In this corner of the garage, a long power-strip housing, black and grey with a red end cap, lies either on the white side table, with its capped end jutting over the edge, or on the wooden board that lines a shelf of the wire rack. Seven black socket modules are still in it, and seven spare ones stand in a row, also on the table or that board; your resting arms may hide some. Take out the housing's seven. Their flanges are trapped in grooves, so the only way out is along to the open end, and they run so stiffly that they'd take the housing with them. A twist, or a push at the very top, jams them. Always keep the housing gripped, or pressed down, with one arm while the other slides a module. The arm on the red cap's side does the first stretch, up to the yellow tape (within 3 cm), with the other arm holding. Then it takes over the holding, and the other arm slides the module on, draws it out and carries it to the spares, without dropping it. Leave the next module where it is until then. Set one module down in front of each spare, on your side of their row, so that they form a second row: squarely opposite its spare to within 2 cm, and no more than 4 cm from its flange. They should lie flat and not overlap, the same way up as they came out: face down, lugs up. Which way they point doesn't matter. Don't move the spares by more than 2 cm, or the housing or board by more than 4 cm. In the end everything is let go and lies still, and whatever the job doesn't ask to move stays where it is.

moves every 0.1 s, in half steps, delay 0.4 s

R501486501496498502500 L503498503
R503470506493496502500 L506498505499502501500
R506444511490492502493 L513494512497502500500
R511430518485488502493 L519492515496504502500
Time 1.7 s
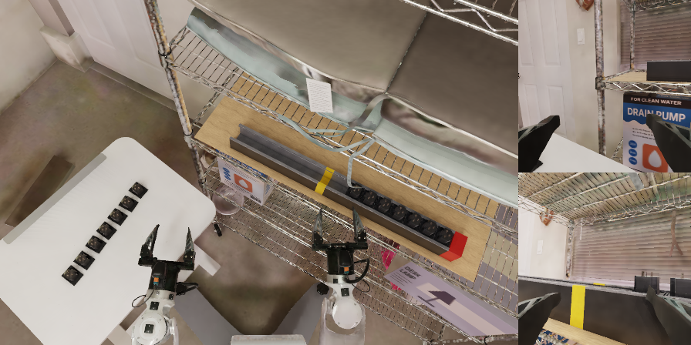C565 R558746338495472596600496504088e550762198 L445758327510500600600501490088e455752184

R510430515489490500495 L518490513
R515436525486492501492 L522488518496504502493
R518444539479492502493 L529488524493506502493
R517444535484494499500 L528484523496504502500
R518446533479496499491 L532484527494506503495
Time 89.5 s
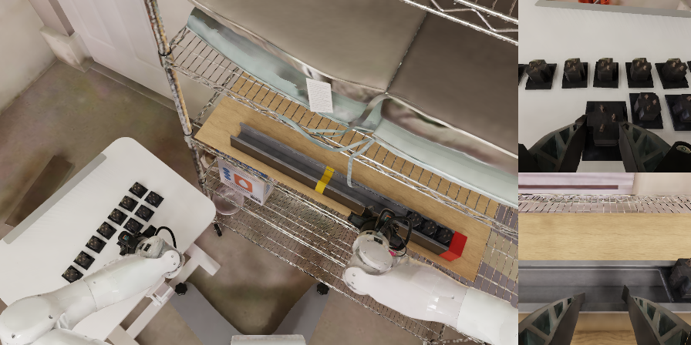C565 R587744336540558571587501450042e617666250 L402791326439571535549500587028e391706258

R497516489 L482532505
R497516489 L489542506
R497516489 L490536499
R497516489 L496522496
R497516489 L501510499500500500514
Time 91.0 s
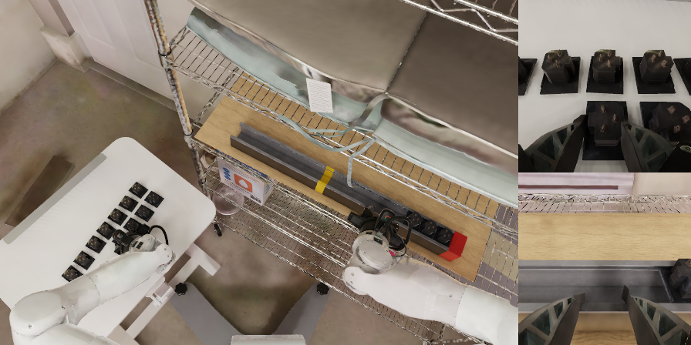C565 R587744336540558571587501450042e616664251 L393805330438571535549500587032e392710260

R497516489 L508474497500502500505
R497516489 L517450491
R497516489 L535442497503508500500
R497516489 L547442505503514500500
R497516489 L551442506503516500500
R497516489 L533460506503510500500
R497516489 L539472514504514501500
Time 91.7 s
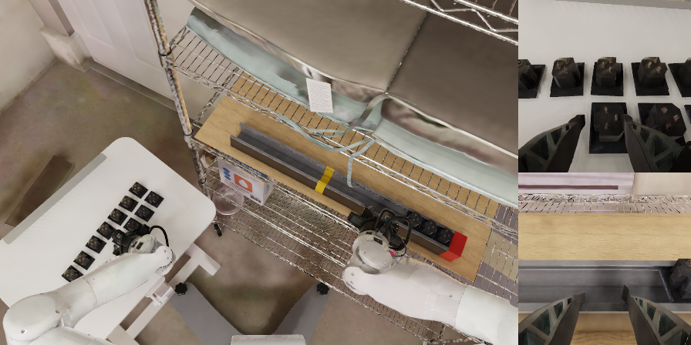C565 R587744336540558571587501450042e616664251 L396797329439570537551500586039e391708258

R497516489e495494506 L550470522506520503500
R497516489e493492505 L563466526506524500500
R497516489 L546474518503518500500
R497516489 L546474521504518501500
R497516489 L556468525506522503500
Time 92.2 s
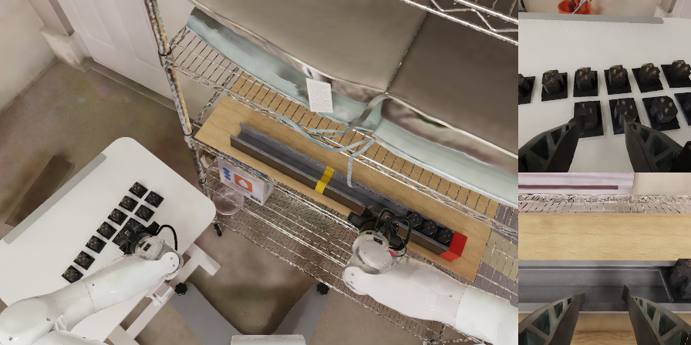C565 R587744336540558571587501450042e616663251 L407787332444568547562497578039e390705257

R497516489 L565464527506524500500
R497516489 L546474518503516500500
R498514490 L546472521504518501500
R498512490 L555468523506522503500e506486520
R498512490 L565464527507524501500e509486522
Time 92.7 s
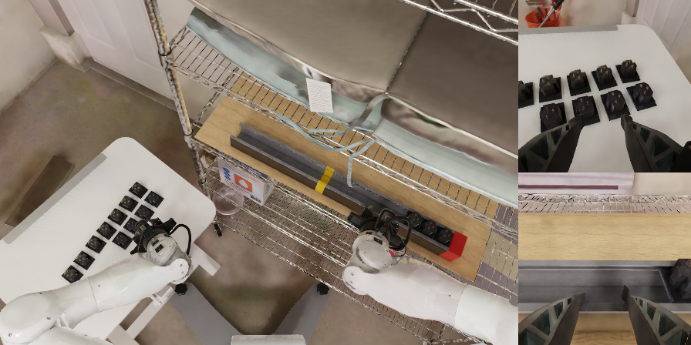C565 R587744336540558571587501450042e615662251 L421780337453566559576495565039e391704260

R498512490 L546474518504518501500
R498506493 L545474519504518501500
R500502494 L555468526504520501500
R500498497 L566462529507524501500
R500498500 L547472519506518500500
